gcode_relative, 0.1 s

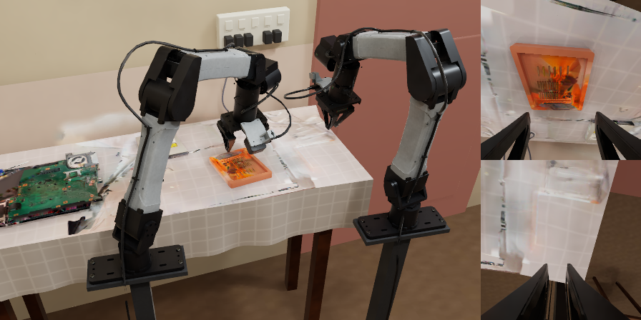R 288 -231 126, 18 4 -98, 26 -97 0, 21. L 276 21 105, 17 7 -98, -29 96 1, 70. Camera -771 248 819, 79 -17 -58, -21 -98 0

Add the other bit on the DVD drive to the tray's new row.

M2
